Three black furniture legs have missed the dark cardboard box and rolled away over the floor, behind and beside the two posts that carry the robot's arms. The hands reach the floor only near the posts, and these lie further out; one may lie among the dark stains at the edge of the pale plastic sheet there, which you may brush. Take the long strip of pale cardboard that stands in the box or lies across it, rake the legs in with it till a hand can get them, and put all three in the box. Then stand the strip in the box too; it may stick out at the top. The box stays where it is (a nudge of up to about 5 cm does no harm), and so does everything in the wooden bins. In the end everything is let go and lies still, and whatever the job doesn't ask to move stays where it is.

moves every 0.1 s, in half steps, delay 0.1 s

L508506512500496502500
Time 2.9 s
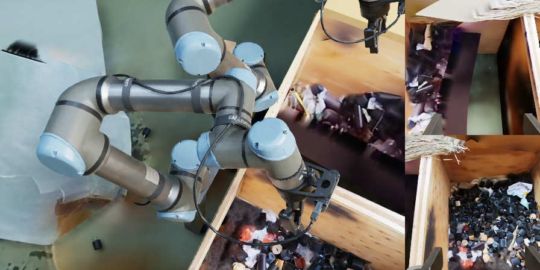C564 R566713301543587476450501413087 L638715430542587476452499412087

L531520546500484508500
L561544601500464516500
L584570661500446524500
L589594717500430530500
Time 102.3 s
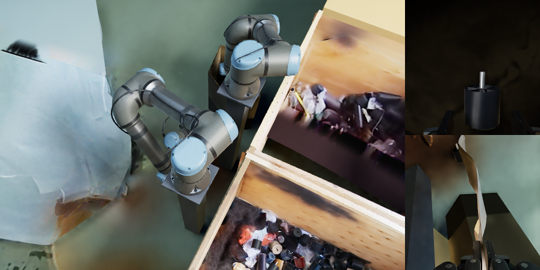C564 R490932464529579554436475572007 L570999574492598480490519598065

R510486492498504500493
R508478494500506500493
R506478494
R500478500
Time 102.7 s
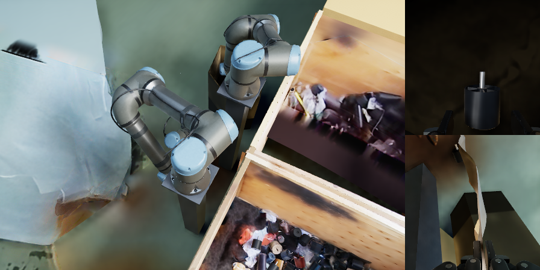C564 R493930462531580552437476574007 L570999574492598480490519598065

R494474504
R492472508
R492480508
R496490504
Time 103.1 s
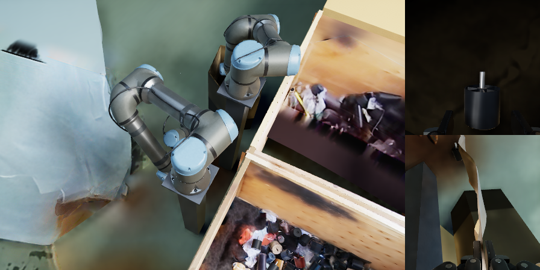C564 R492926463531580552438476574007 L570999574492598480490519598065

R498494502
hold
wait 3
R484496508500498500493
R442488525496490498493
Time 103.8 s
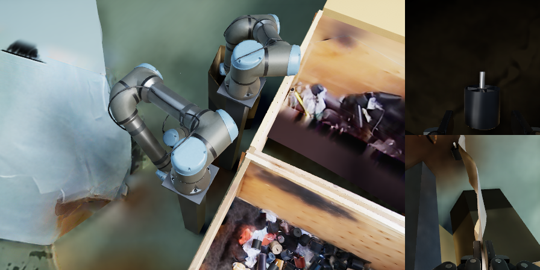C564 R491925463531580552438476574007 L570999574492598480490519598065

R381472548492478498493
R317452567490466498493
R271430571488458498493
R237404558486452496493
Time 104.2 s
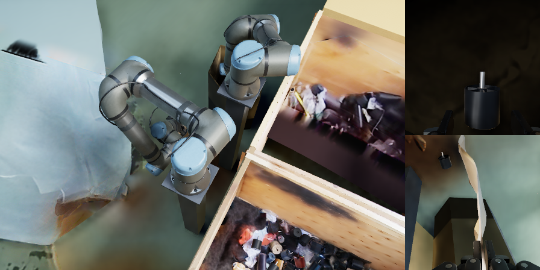C564 R469919472525582552427481565007 L570999574492598480490519598065

R221378538486448496493
R318414515492464498493
R324404499492464496493
R320390481490462494493
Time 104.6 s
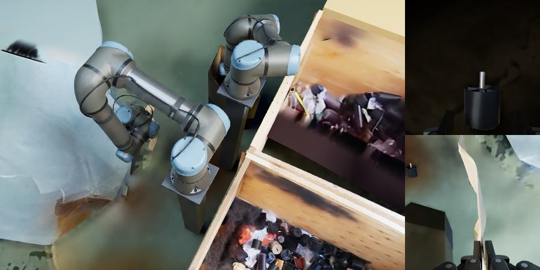C564 R427902478513585551411487544007 L570999574492598480490519598065

R268346467488452494493
R313360457490458496493
R361386458492468498493
R414426469496478498493
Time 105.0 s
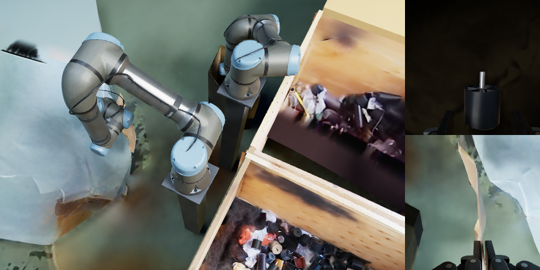C564 R393878472503588548402492520007 L570999574492598480490519598065

R462466485498490500493
R490492496
hold
hold
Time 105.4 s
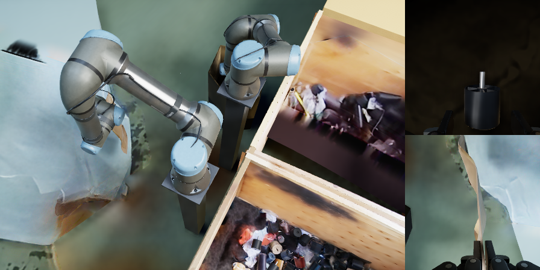C564 R385871469500589546401493514007 L570999574492598480490519598065

hold
L496496500
L486482500500498502500
L472462500502494506500
L456440501504492510500
L444420497504488512500
L432400493504488514500
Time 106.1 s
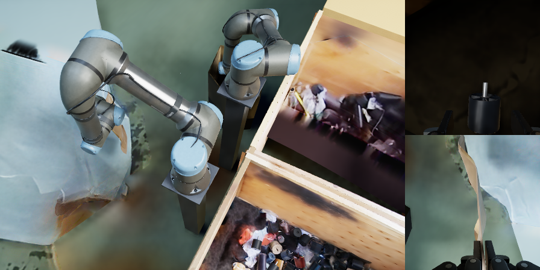C564 R385871469500589546401493514007 L565994573489597480485518597065

L426382485506484516500
L420366475506484518500
L421354463506482520500
L421344453504484520500
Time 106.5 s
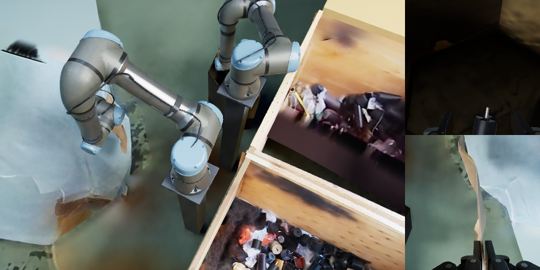C564 R385871469500589546401493514007 L552973570481596482475513596065

L425338445506484520500
L429336439506484518500
L437342435506484518500
L445352433504484516500
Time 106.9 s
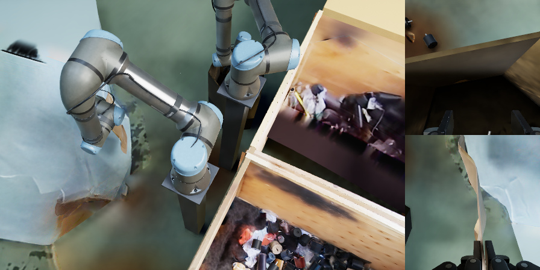C564 R385871469500589546401493514007 L538944559471594482464507593065

L455368437502486514500
L465388445502488512500
L475414458502492510500
L484446474502496506500
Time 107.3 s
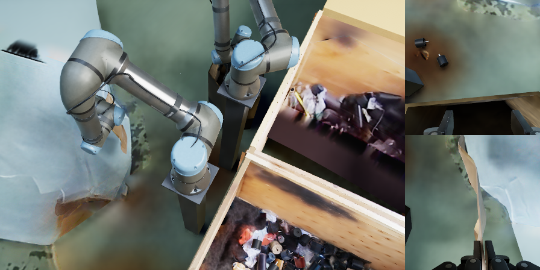C564 R385871469500589546401493514007 L530921548465592481456502590065

L492476488
L498494498
hold
hold
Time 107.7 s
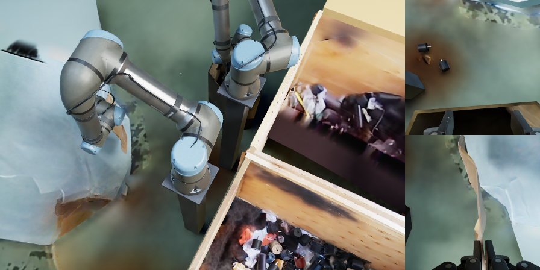C564 R385871469500589546401493514007 L529916545463591481455501589065

hold
L496504500
L482520500498496498500
L462546499496494494500
L442574493492490488500
L426598485492488484500
L412618473490486480500
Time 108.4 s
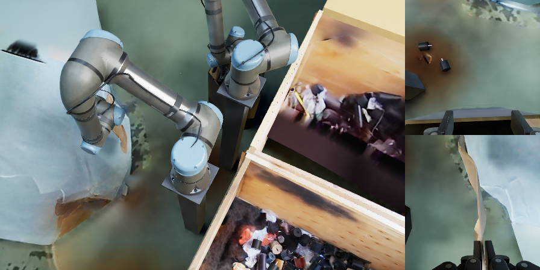C564 R385871469500589546401493514007 L521925545468592477451505587065

L403636461492484478500
L399648447492482474500
L399660429496478472500
L405666413498478470500
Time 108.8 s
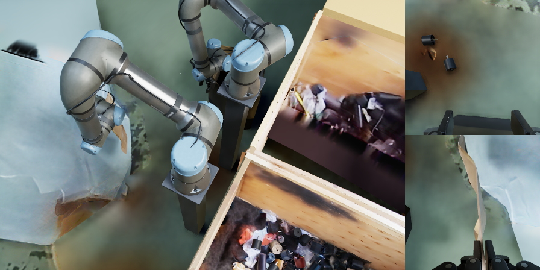C564 R385871469500589546401493514007 L504949538484594470444516581065

L415672397504478468500
L430670389508478468500
L450668381512476470500
L470662380514476472500
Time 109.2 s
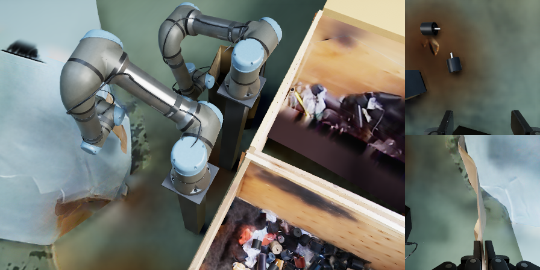C564 R385871469500589546401493514007 L488980520507596473437526573065

L490654384518476474500
L506642394522476478500
L521630406524476482500
L531616420524478486500
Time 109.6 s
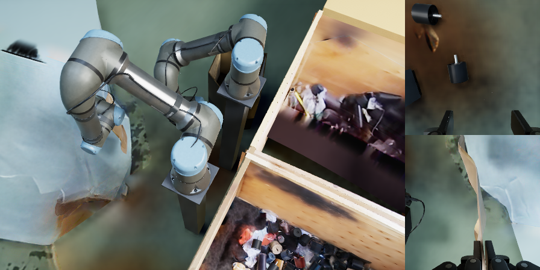C564 R385871469500589546401493514007 L486999500525596486430527566065

L537600435522480488500
L539584451520482492500
L539570465518484496500
L534554476516488498500
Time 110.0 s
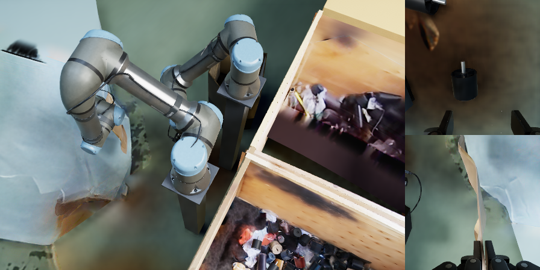C564 R385871469500589546401493514007 L491999488531595503424523561065

L526538486512490498500
L516522492508494498500
L510510498
L506504500
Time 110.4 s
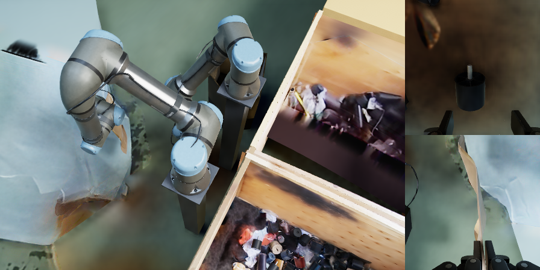C564 R385871469500589546401493514007 L495999485532594511421520558065

L504502502
hold
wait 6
L504508498
L506514496
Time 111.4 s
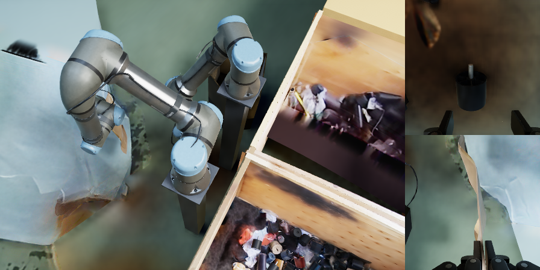C564 R385871469500589546401493514007 L496999485532594512421520558065

L510524494500500500506
L512528494500500500506
L514530494500500500506
L510524496
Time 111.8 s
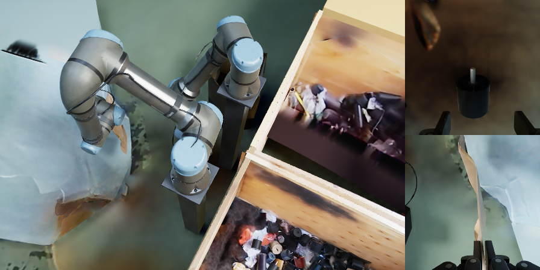C564 R385871469500589546401493514007 L498999485532594512421520558071

L510524496
L510528498
L514530496502498500500
L514530498
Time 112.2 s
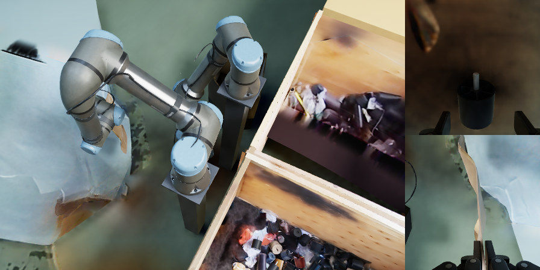C564 R385871469500589546401493514007 L500999484532594512421519558071

L510522498
L508522500
L508520502
L510524502
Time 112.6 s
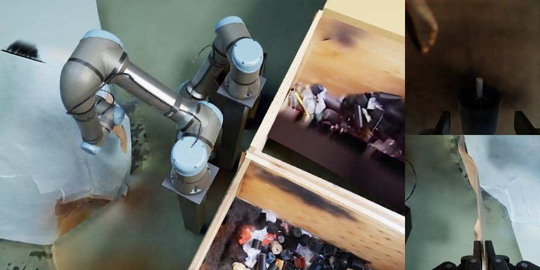C564 R385871469500589546401493514007 L502999484532594513420519557071

L506514502
L504510500
L504508500
L500508500500500500494
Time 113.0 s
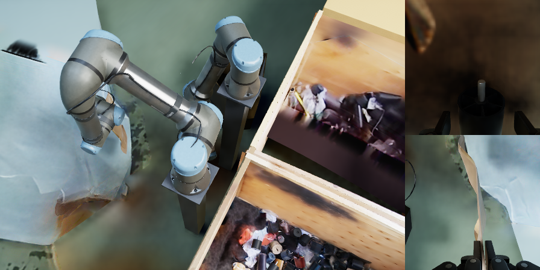C564 R385871469500589546401493514007 L503999485532594513420519557071

L500502500500500500494
L500500500500500500494
L500500500
L494500498
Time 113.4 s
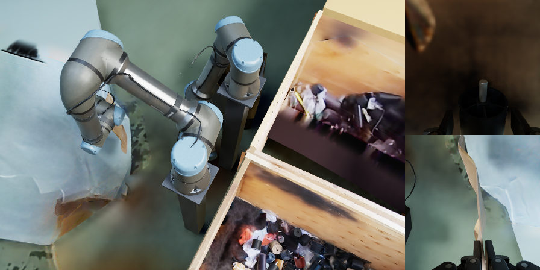C564 R385871469500589546401493514007 L503999485532594513420519557065

hold
hold
hold
hold
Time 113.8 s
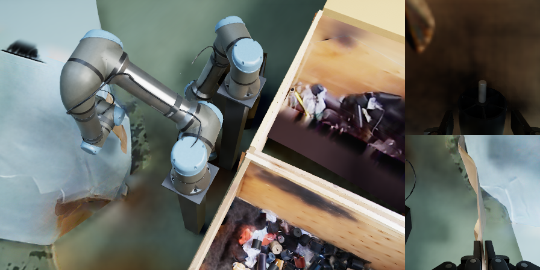C564 R385871469500589546401493514007 L503999485532594513420519557065

hold
L498498498500500500466
L500496500500500500466
L500496500500500500467
L502498500500500500483
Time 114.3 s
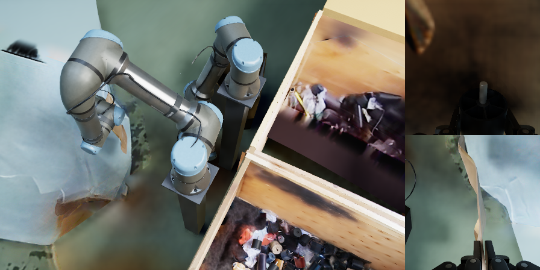C564 R385871469500589546401493514007 L503999485532594513420519557048

L500496500500500500484
L502492500500500500484
L500484500500500500484
L500478500
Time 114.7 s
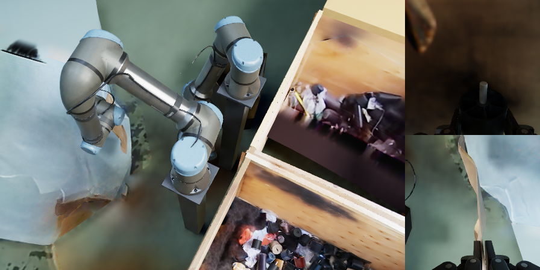C564 R385871469500589546401493514007 L503999485532594513420519557047

L500472500
L500470500
L500474500
L500480500
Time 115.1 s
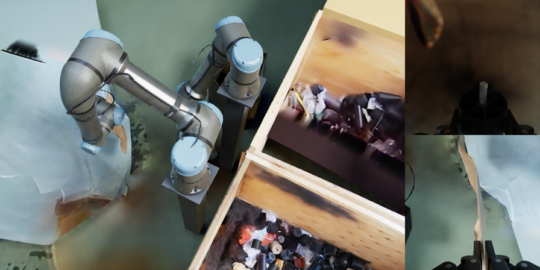C564 R385871469500589546401493514007 L503999485532594513420519557047

L500490500
L502496500
hold
hold
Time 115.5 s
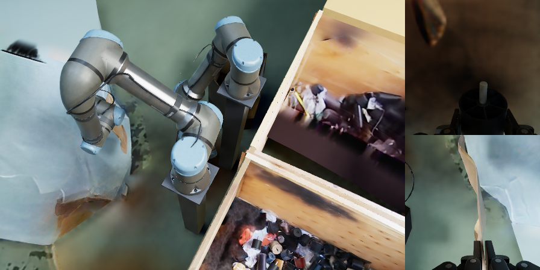C564 R385871469500589546401493514007 L503999485532594513420519557047

L498496502500502498490
L492488504498506496490
L484474510498512490490
L474456516498518486490
L466436526498524482490
L463414537494530480490
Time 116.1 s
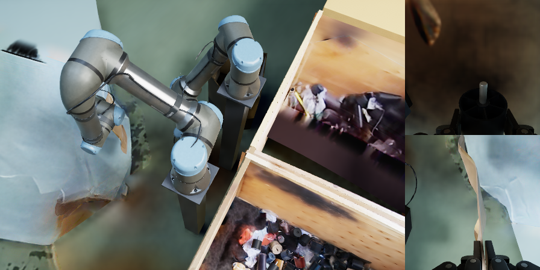C564 R385871469500589546401493514007 L500999487539592510427524563047

L465392552492534478490
L471370568488538476490
L481346582486542476490
L499324592482546474490
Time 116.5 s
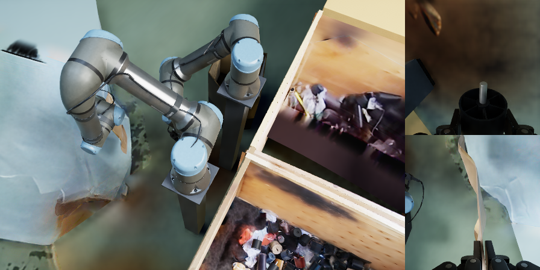C564 R385871469500589546401493514007 L494999496552585495446537576047

L521302598480550476490
L545284599476550476490
L571270593474552480490
L593260581470552482490
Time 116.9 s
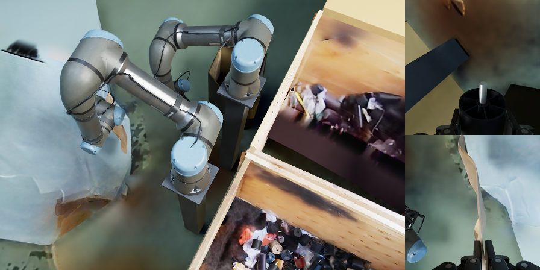C564 R385871469500589546401493514007 L499978514559574467478554582047

L611256564470554486490
L621258544470552490490
L628266520472550492490
L626278498472548496490
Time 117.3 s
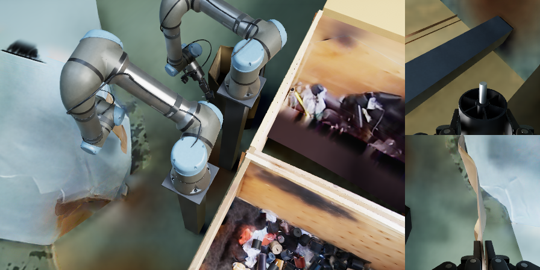C564 R385871469500589546401493514007 L519935524549560436510569572047

L620294480474544498490
L607316466476540500490
L591344459480534500490
L571374459484528502490
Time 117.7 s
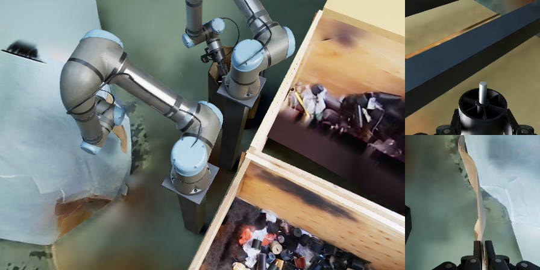C564 R385871469500589546401493514007 L540898521530547417528579555047

L550408467488522502490
L530444476492514502490
L512476488496506500490
L504492496
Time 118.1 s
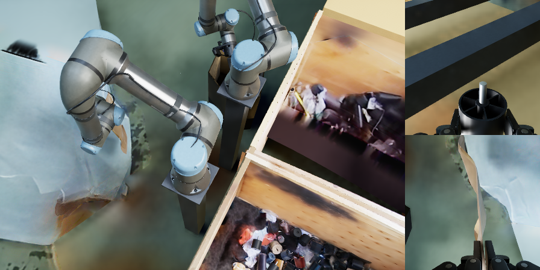C564 R385871469500589546401493514007 L548883515518541411534583545047

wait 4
L500512506502502500490
L498548526508506498490
L499604556518512496490
L503660582526518492490
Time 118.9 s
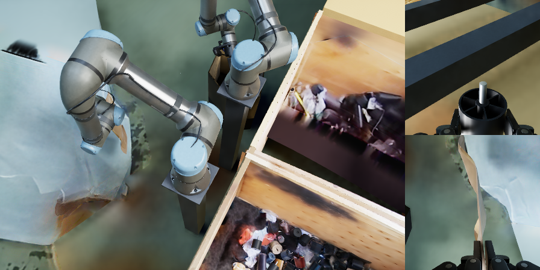C564 R385871469500589546401493514007 L548887518516544412535581547047

L511704598532522488490
L520738604536528487490
L533758602540532485490
L547768593542536485490
